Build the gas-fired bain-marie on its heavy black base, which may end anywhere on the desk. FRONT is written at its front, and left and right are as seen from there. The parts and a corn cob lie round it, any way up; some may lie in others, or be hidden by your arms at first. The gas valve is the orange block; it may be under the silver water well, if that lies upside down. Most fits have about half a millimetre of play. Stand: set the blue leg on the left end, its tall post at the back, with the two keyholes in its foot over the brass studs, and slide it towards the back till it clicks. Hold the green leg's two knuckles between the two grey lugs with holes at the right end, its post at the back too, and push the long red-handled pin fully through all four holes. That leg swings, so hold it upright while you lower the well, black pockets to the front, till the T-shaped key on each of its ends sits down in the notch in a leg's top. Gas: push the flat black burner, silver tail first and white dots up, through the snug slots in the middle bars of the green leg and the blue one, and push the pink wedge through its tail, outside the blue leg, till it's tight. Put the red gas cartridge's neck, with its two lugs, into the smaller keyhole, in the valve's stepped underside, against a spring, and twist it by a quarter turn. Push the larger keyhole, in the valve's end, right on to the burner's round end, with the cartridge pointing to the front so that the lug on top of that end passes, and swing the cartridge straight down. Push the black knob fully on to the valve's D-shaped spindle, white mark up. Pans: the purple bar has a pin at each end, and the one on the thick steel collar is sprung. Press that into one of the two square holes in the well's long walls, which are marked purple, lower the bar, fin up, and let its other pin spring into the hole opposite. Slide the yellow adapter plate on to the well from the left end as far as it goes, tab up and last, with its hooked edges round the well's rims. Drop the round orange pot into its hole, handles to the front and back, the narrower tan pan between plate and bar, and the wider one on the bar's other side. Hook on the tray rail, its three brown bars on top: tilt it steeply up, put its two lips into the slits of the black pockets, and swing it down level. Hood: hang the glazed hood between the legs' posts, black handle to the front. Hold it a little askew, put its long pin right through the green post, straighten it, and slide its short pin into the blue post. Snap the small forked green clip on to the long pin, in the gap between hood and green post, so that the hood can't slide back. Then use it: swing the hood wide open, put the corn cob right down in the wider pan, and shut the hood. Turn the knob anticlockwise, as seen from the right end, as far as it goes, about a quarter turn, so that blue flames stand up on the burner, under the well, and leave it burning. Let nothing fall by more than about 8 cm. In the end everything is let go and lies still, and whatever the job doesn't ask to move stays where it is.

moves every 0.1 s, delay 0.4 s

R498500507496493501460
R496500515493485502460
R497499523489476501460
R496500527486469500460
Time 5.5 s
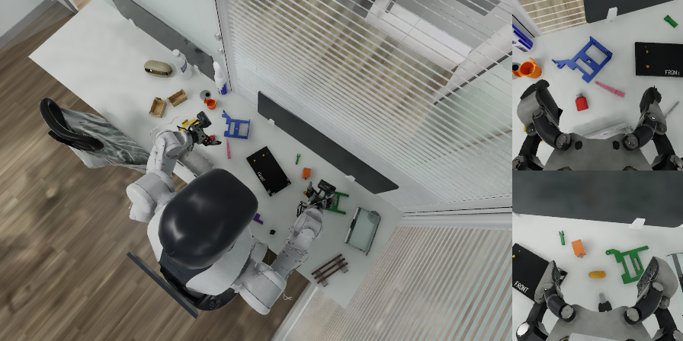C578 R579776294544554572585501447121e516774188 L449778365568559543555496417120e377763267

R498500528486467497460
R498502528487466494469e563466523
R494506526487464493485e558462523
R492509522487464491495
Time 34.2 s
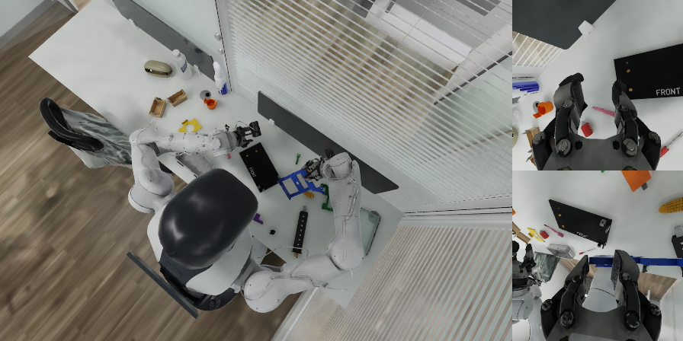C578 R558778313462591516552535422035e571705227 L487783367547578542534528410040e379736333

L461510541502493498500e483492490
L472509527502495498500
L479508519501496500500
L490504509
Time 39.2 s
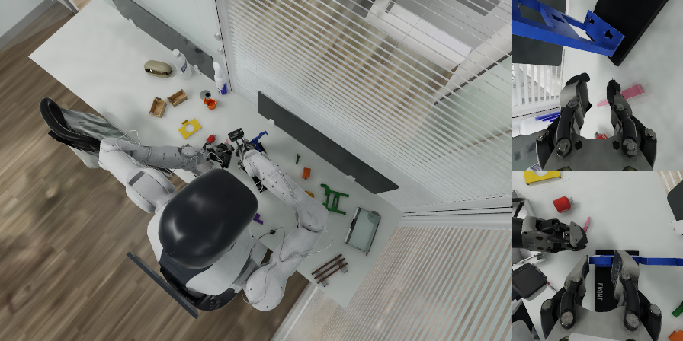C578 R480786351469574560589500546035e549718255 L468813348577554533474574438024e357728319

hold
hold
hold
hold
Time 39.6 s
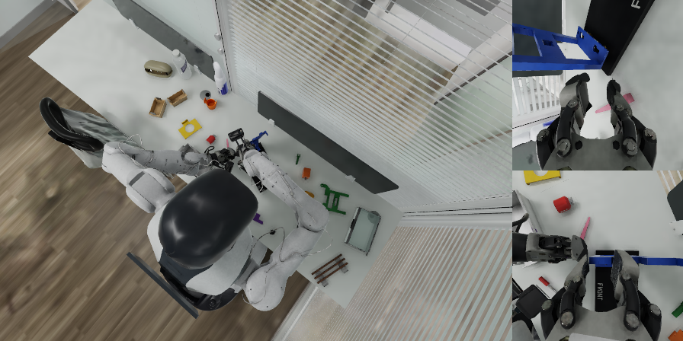C578 R480786351469574560589500546035e549718255 L470814346578554533472577442024e357732318

hold
hold
R501503500
R501505499
R501507498
R501507499
R501504500
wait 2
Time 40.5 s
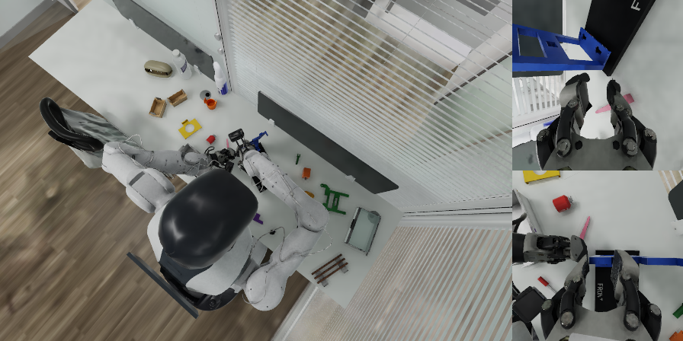C578 R480788351469574560589500546035e549718255 L470814346578553533472577443024e357732318

hold
R500503500
R500506500
R500507499
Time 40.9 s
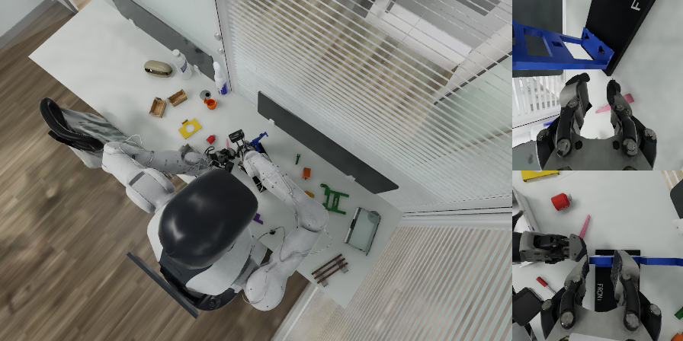C578 R480789351469574560589500546035e549719255 L470814346578553533472577443024e357732318

R500507499
R500507500
R500507500
R500504499
hold
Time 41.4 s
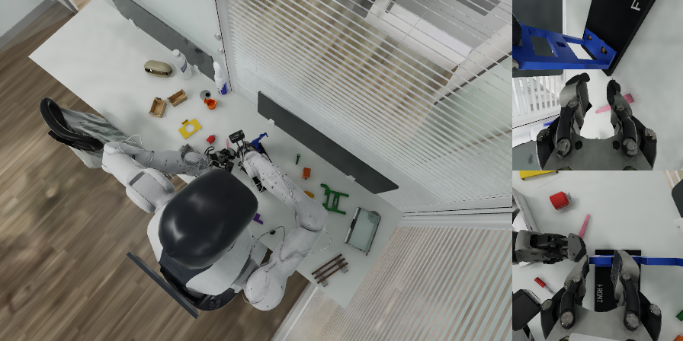C578 R481791351469574560589500546035e549720255 L470814346578553533472577443024e357732318

hold
hold
hold
R501501499
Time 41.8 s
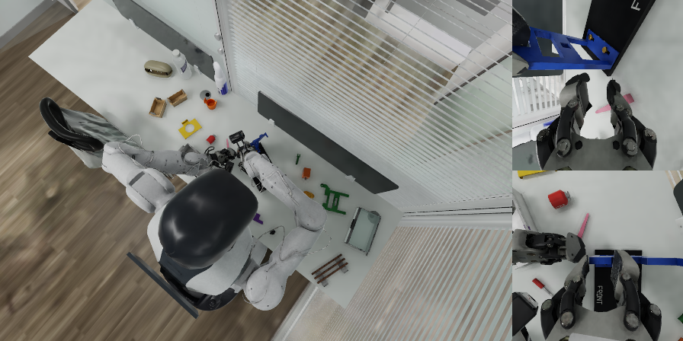C578 R480793351469574560589500546035e549721255 L470814346578553533472577443024e357732318

R502502500
R503502501
R505502501
R506502501
R507502502
R508501503
R509501503
R509501502
R508501502
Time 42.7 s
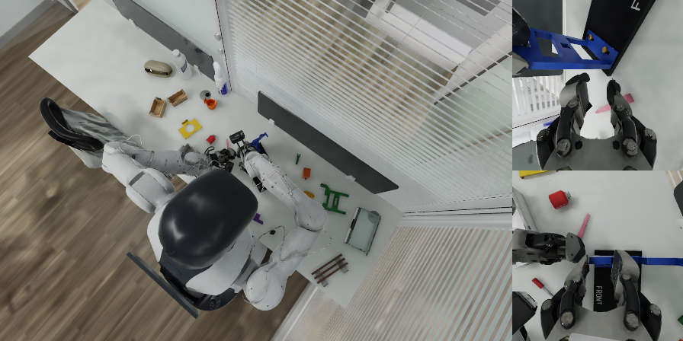C578 R481793351468573560588500547035e549721255 L470814346578553533472577443024e357732318

R508501502
R508501502
R500500500500500500490
hold
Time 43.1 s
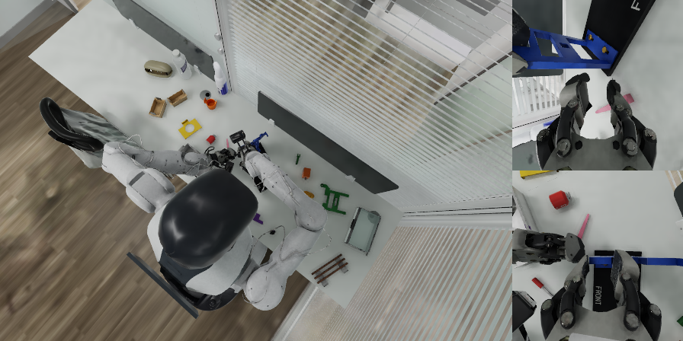C578 R481792352467573560588500547035e549721255 L470814346578553533472577443024e357732318

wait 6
R502500500500501500490
R503501500501502500490
R504501501
R505502502
R505502502
R505502501
R505501501
R505501501
R500500500500500500490
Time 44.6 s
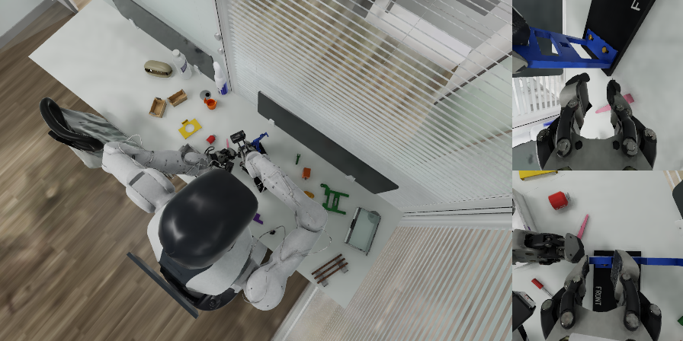C578 R481792352468573561588500547035e549721255 L470814346578553533472577443024e357732318

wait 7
R499500500
R498500499
R498499499
R496499498
R497501499501500501490
R497502499
R499502500
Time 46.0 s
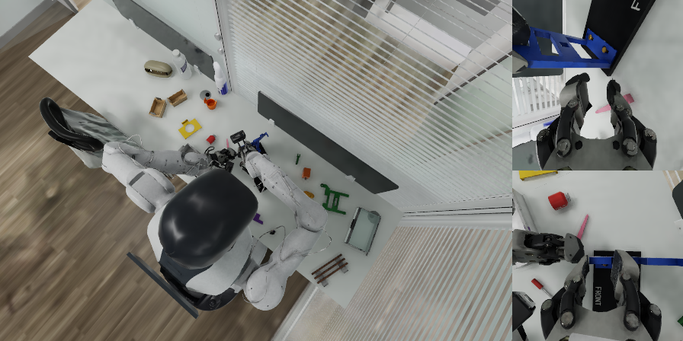C578 R481792352468573561589500547035e549721255 L470814346578553533472577443024e357732318

R501502500
R501502500
hold
R501501500
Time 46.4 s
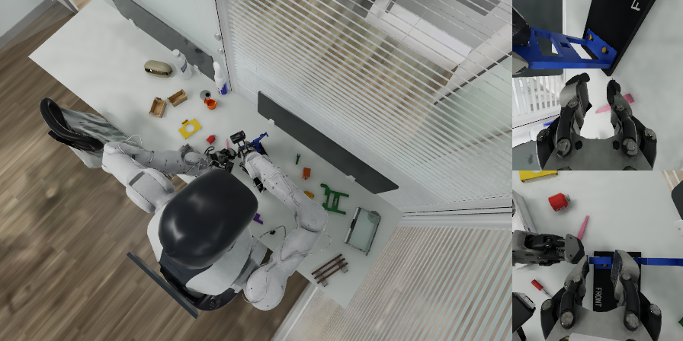C578 R481792352468572562589500546035e549722254 L470814346578553533472577443024e357732318

hold
R500500500
hold
hold
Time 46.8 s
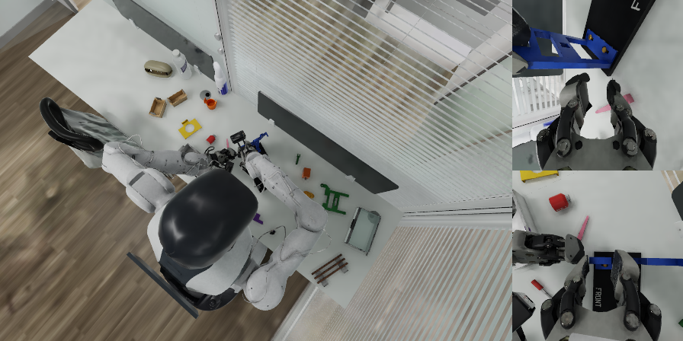C578 R481792352467572562588500547035e550722254 L470814346578553533472577443024e357732318

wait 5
R499500499
R498499498501500501490
R499499498
R498501498
R500502500
R501502501
R501502500
hold
R501501500
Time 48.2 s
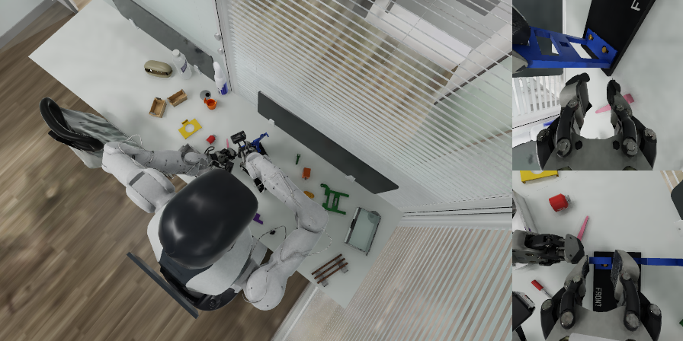C578 R481792352467571562589501546035e550722254 L470814346578553533472577443024e357732318

hold
R500500500
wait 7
R499500499
R498501497
R497501496
R496501495500499501490
R497501497
R499501499
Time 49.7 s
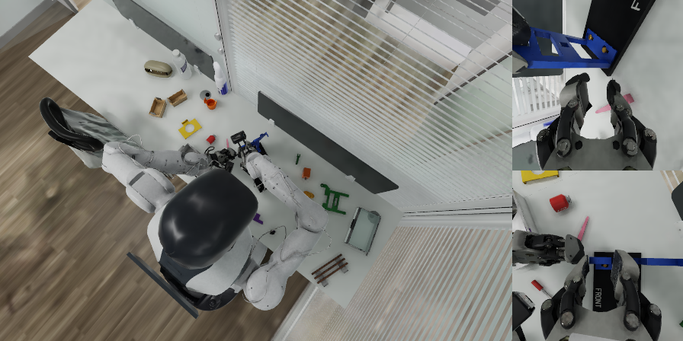C578 R481792352467571562589501546035e550722254 L470814346578553533472577443024e357732318

R499501499
R500501500
R502501500
R503501501500500500490
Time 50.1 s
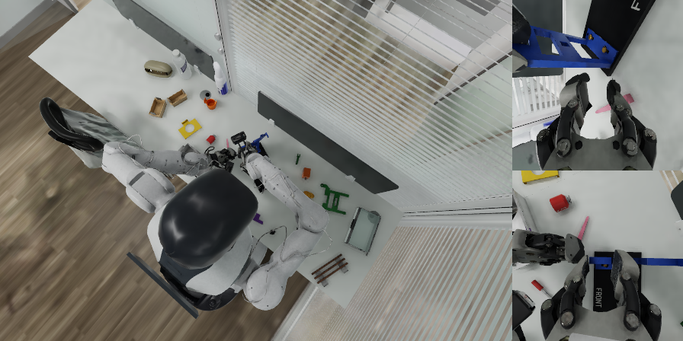C578 R481792351466570563588501547035e550722253 L470814346578553533472577443024e357732318

R504501501
R505501502
R507501503
R508501503500502499490
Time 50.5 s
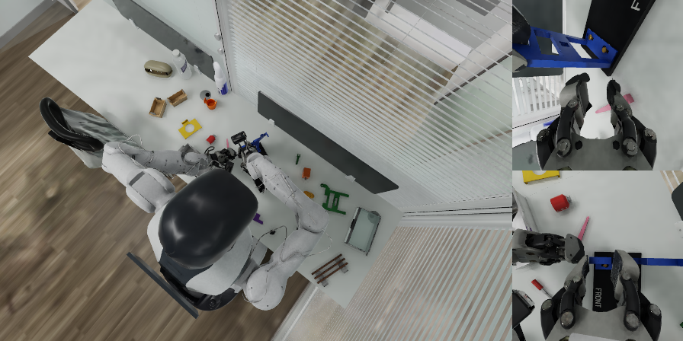C578 R481792351466570562588501547035e550722253 L470814346578553533472577443024e357732318

R500500500500500500490
hold
hold
hold
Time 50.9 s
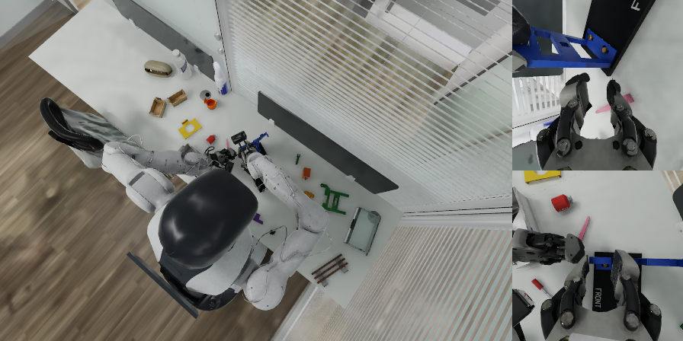C578 R481792352465570562588502548035e550722253 L470814346578553533472577443024e357732318

R501501500
R502503499500501499490
R503503499
R504503500
R503502499500501499490
R504502500
R504502500
R505502500
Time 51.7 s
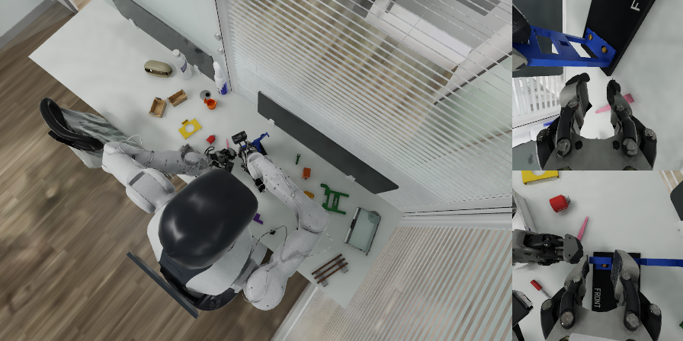C578 R482792352466570563588501547035e550722253 L470814346578553533472577443024e357732318

R506503500500501499490
R505503500
R504503500
R504503500
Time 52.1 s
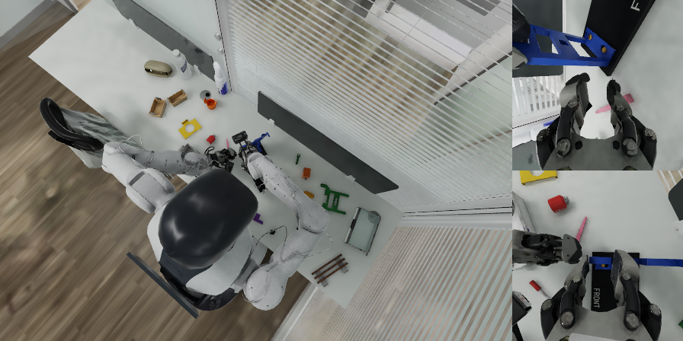C578 R483792352466570563589501546035e551722253 L470814346578553533472577443024e357732318

R504503500
R504503500
R504503500
R504503500
R504503500
R504503500
R502501500
R500500500
R498499500500500500490
R496498499
R497498499
R497499499
R497499499
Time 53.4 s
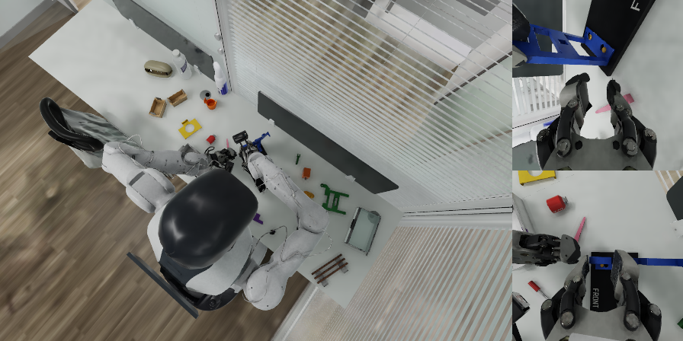C578 R483792352467570563589500546035e551722253 L470814346578553533472577443024e357732318

R497499499
R497499499
R497499499
R498499500
R498499500
R498499500
R498499499
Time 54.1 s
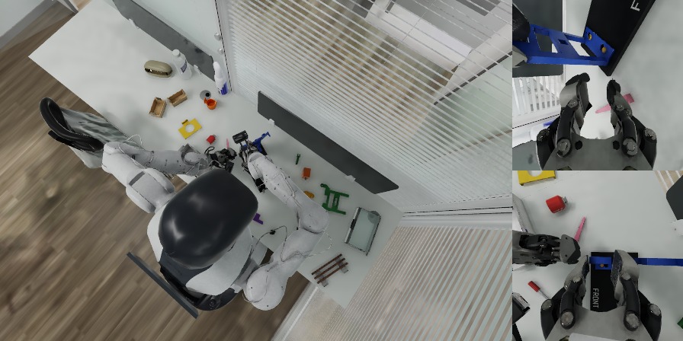C578 R483792352467570564589500545035e551722253 L470814346578553533472577443024e357732318

R498499499
R498499500
R498499500
R498499499
R498499499
R498499500
R498499500
R498499499
R498499499
R498499500
R498499500
R498499499
R498499499
R498499500
R498499500
R498499499500499500516
R498499499500499500516
R498499500500499500513
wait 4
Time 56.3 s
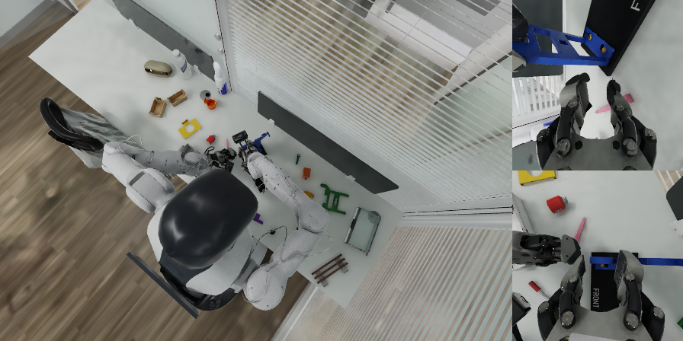C578 R483792352467570563589500546048e551722253 L470814346578553533472577443024e357732318

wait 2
R506490490 L496496500492495500500
R511479481 L491493500485491499500
R518480479500502500500 L485486500478486498500
R521487480499502500500 L481483499471482497500
R532500478495505500493 L483480497470480495500
R542507478494507499493 L486480495470478495500
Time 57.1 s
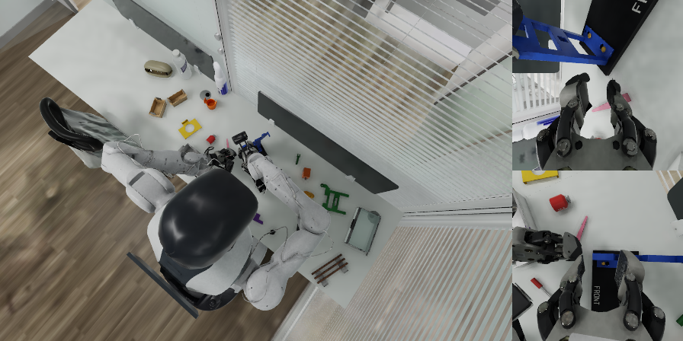C578 R485788349467570563589500547049e554720250 L469813346576557533477570432024e356728319

R553513474492509498495e520504467 L487482493469477496500
R559516470491511498500e520506463 L488482493470478496500
R560516469491511498500 L488484494471477498500
R560516468491511498500 L487486494472476499500
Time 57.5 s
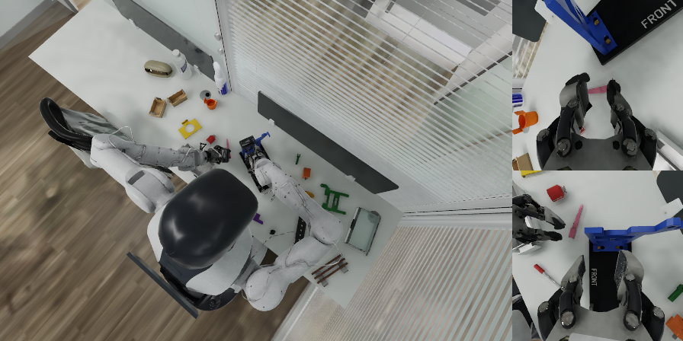C578 R497787340471573561591502541043e562717241 L461806344570566527507531405024e354715322

R561515468491511498500 L489489495475477499500
R561516468490511498500e510503467 L489493496477478501500
R560515469490511498500e507506469 L493494497483483500500
R561516469491511498500 L496495499489488499500e506486503
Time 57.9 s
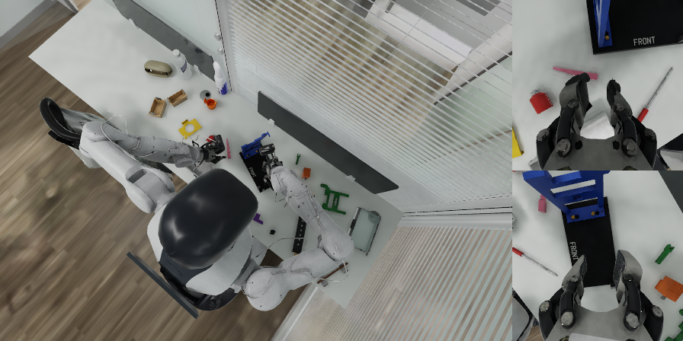C578 R521793328482582554596503526042e569717228 L456800341565574519543485411024e356700327

R561516469491511498500 L497498498491489499500
R562517468491511498500 L497500497491489499500
R562516469491511498500 L498501493485481498500
R563516468490511498500e501506484 L500501491479474497500
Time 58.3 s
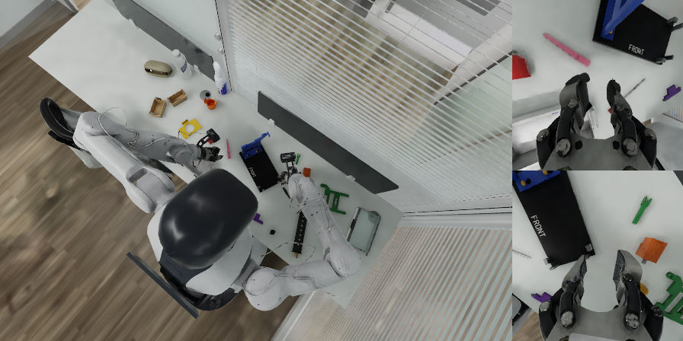C578 R546799315492589544599503512042e572717216 L452798340560579515565464433024e359691330

R562515468490511497500e500508488 L503503486476472496500
R561516468491512498500 L505505484476471496500
R559517468491511498500 L508507481475471498500
R559516468491511498500 L509508478474471499500
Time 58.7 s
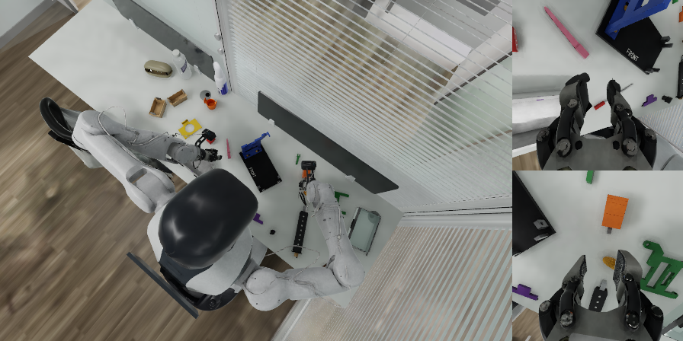C578 R571806302501595532600500497042e574717209 L451799337558581513578450464024e358691329

R549514473492509498500 L510508477475471501500
R540512479494508498500 L509510476475472504500
R527509485495505499500e498509505 L510511475476471507500
R518507488496504500500e498509503 L509512476477471510500
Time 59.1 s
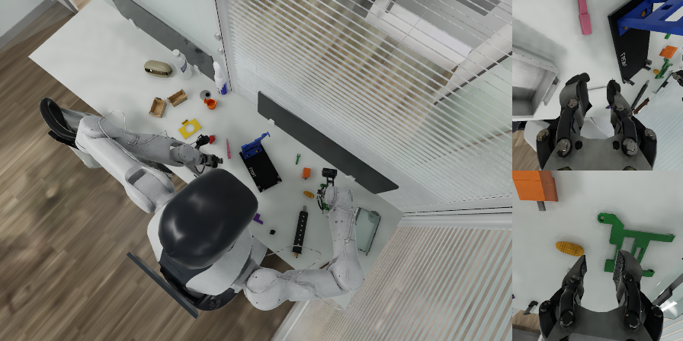C578 R596812290508598519598496482042e573719208 L453802328555583507581445521024e356700327

R507505495 L511513475479471512500
R502503498 L510516476482470515500e517570474
L514518473488473512500e523566471
L518518472493475509500
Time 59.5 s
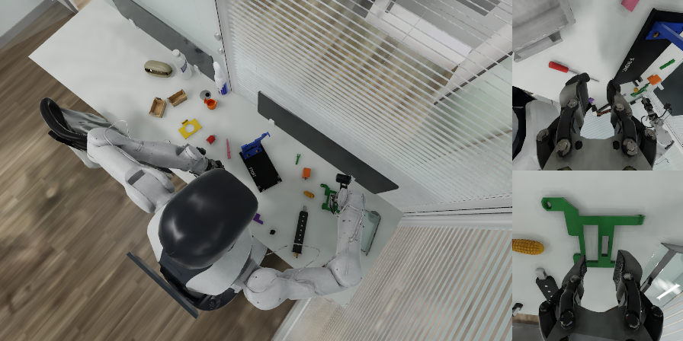C578 R609815283511599511596492474042e573720209 L455808317543590497565471570024e356719322

L515515475496482507500
L513511481498488505500
L506506492499494502500
L502502497e503500503
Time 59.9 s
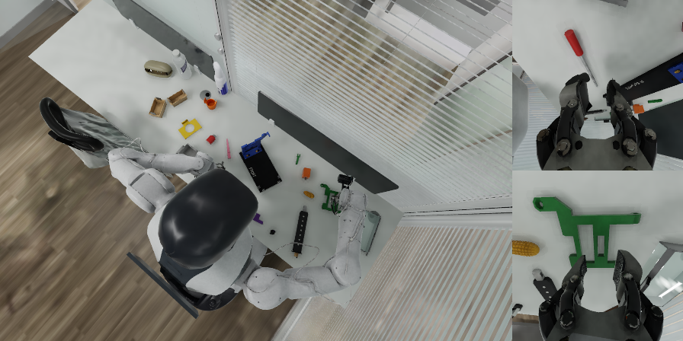C578 R609816283511599511596492474042e573721210 L459815307527596495533496594024e362743312

Le500497506
hold
hold
hold
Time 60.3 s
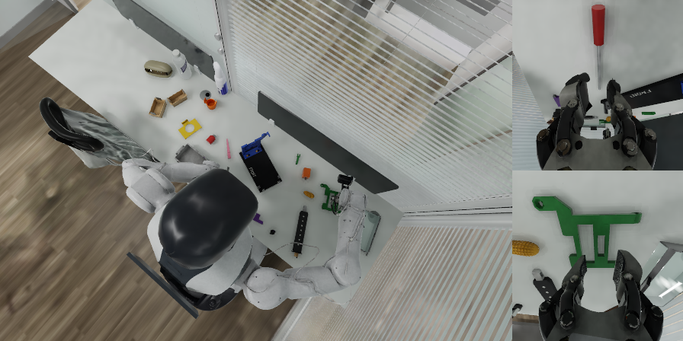C578 R609816282511599510596492474042e573721210 L462818302524597495523499597024e368752307

R501508501
R503516502
R502513503
R502511502
R502511503
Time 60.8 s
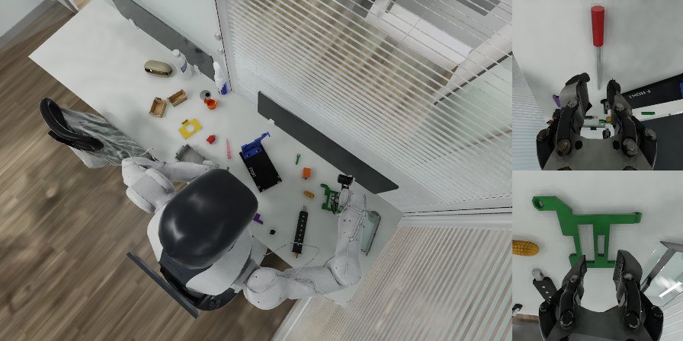C578 R609817282510599510596493474042e572722211 L462818302524597496523499597024e368751308

R501512502
R501510501
R501508501500500500500
R501507502
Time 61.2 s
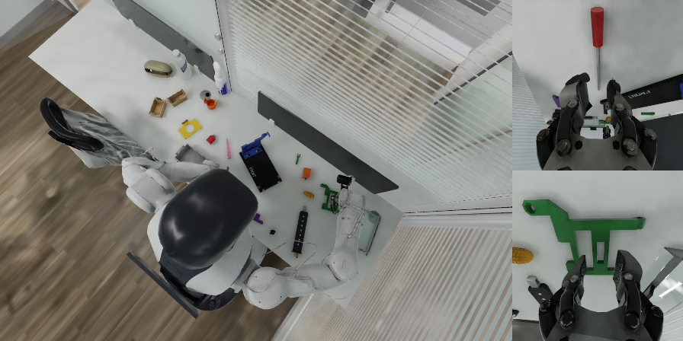C578 R610822283510599510596493474042e571724213 L462818302524597496523499597024e368751308

R501507503
R501507502
R501507501
R501504501500500500460
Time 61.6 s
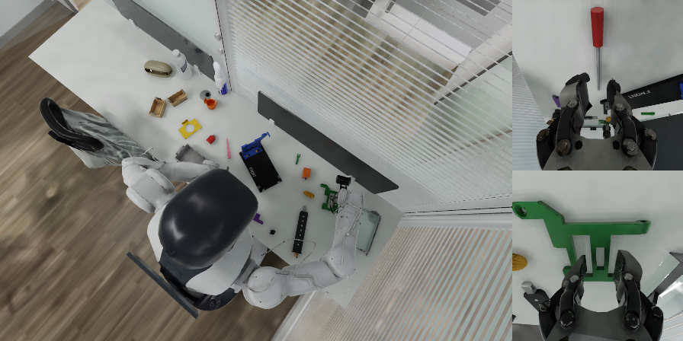C578 R610826283510599509596493474042e570726215 L462818302524597496523499597024e368751308

R501501501500500500460
R500500501501500500472
R500500501501500500472
R500500501501500500472
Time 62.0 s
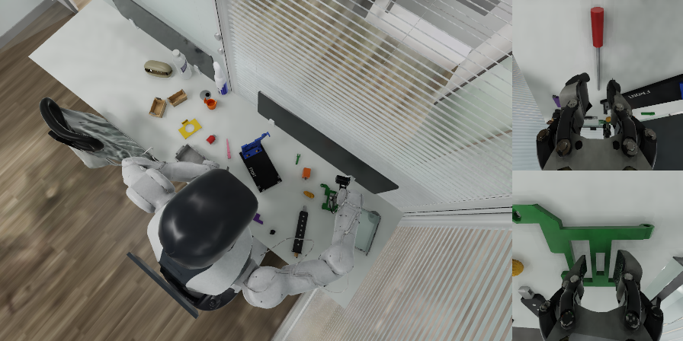C578 R611828283510599509596493474028e570727217 L462818302524597496523499597024e368751308

hold
hold
hold
hold
